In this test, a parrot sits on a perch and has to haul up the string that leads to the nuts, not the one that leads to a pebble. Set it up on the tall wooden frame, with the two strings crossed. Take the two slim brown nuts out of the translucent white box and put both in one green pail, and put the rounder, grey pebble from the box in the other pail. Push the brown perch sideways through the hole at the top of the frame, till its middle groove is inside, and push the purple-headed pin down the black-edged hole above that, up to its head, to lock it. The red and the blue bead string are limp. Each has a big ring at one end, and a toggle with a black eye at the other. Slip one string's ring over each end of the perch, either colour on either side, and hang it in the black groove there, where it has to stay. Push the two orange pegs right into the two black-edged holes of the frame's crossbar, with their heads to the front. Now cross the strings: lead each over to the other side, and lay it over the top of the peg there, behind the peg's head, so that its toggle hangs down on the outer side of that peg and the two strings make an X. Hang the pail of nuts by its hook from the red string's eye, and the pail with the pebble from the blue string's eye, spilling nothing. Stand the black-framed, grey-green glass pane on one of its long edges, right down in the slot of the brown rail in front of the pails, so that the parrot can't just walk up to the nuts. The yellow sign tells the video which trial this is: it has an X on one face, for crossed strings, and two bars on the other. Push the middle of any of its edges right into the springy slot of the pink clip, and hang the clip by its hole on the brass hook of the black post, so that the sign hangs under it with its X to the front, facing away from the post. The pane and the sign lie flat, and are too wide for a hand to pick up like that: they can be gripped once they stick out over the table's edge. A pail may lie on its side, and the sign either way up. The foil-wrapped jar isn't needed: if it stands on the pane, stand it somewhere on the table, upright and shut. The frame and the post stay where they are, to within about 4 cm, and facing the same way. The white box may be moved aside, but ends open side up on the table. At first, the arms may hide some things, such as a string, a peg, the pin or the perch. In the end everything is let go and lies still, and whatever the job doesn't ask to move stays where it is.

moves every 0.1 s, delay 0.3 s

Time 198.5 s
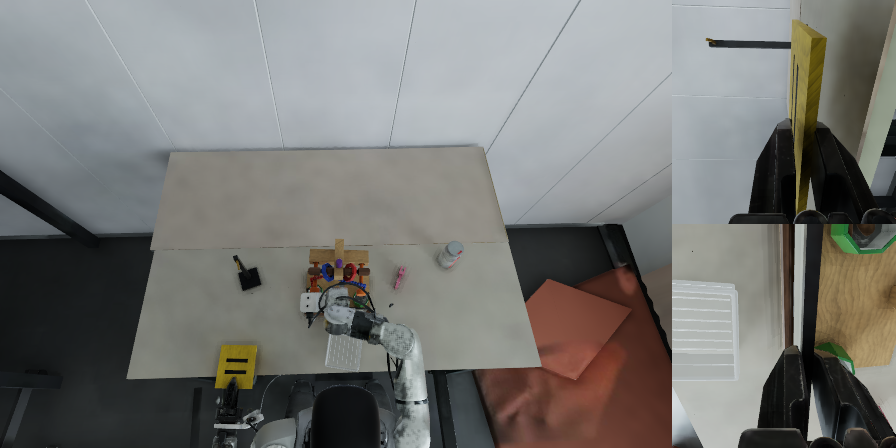C563 R504747308501599513504487599005e534696280 L433766266501503600501600497005e447730196

R499508500
R499509500
R500509500
R499509500
R499506500
R499506500
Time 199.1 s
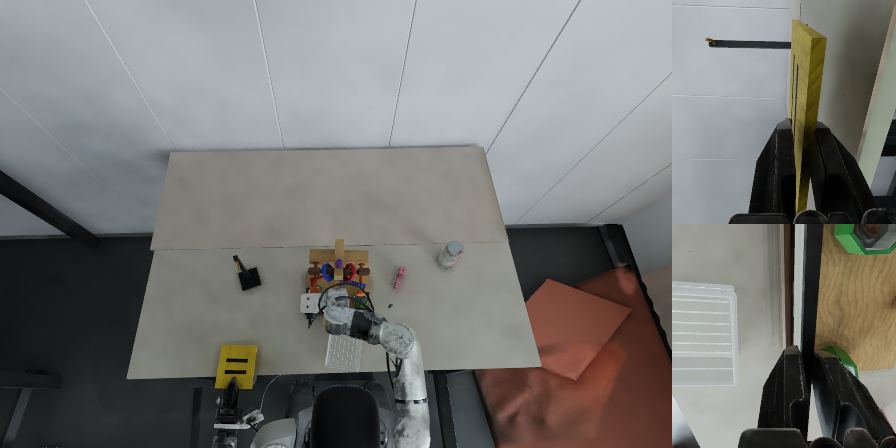C563 R504750308502599513504487599005e534697280 L433766266501503600501600497005e447730196

R499507500
R499506500
R499504500
R499503500
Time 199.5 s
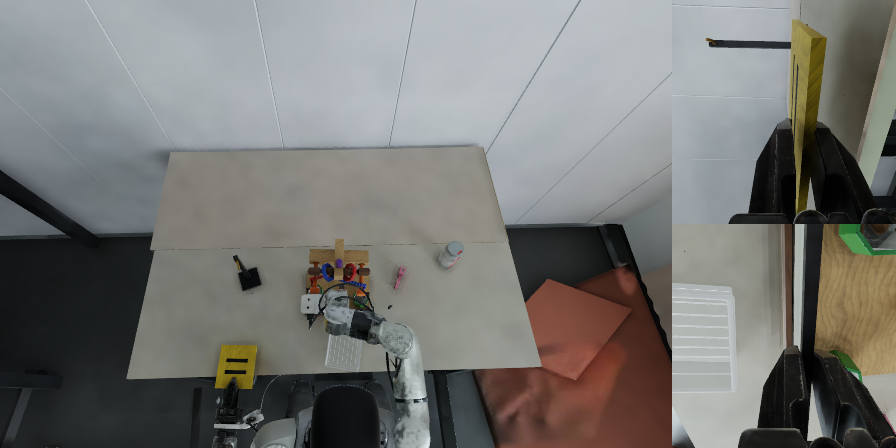C563 R504752308502599513504487599005e534699280 L433766266501503600501600497005e447730196

R499503500e498498499
R499503500e498498499
R499503499
R499503499
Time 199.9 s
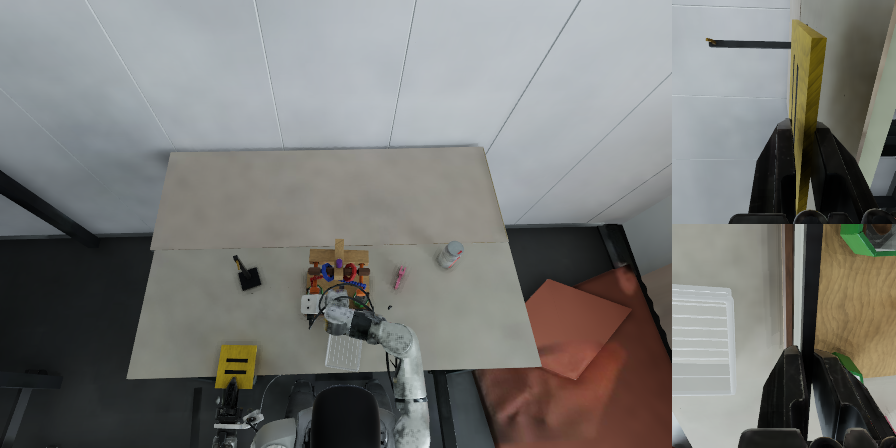C563 R504753308502599513504487599005e534699280 L433766266501503600501600497005e447730196

R499503499
R499503499
R499502499
R499502499
